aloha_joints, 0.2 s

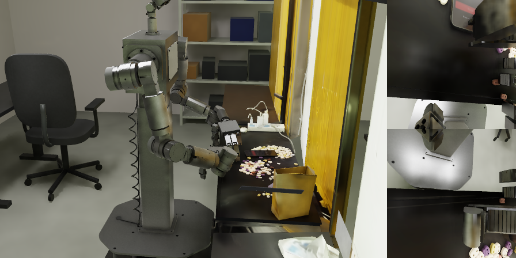R joints -80 92 -135 56 110 -53 61, 266 -27 10, -23 12 -97, -47 -88 0, 124, tips -60 -28 152, -100 -166 147, -80 -192 141, -6 -90 64. L joints -83 -74 -86 74 -103 -71 -62, 324 175 20, -16 2 -99, 67 -73 -12, 123, tips -62 50 146, -91 186 128, -72 216 120, -11 105 31. Torso joints 61. Base. Camera 397 -1788 856, -11 93 -34, 99 12 0
[-1.452, -1.300, -1.503, 1.287, -1.802, -1.242, -1.085, 0.95, -0.062, 0.050, 0.146, -0.091, 0.186, 0.128, -0.072, 0.216, 0.120, -0.011, 0.105, 0.031, -1.394, 1.614, -2.361, 0.973, 1.928, -0.920, 1.066, 1.00, -0.060, -0.028, 0.152, -0.100, -0.166, 0.147, -0.080, -0.192, 0.141, -0.006, -0.090, 0.064, 0.061, 0.000, 0.000, 0.000]

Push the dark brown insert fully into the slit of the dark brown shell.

[-1.539, -1.308, -1.464, 1.189, -1.780, -1.305, -1.064, 0.96, -0.062, 0.050, 0.146, -0.091, 0.186, 0.128, -0.072, 0.216, 0.120, -0.011, 0.105, 0.031, -1.394, 1.614, -2.361, 0.973, 1.928, -0.920, 1.066, 1.00, -0.060, -0.028, 0.152, -0.100, -0.166, 0.147, -0.080, -0.193, 0.141, -0.006, -0.090, 0.064, 0.061, 0.000, 0.000, 0.000]
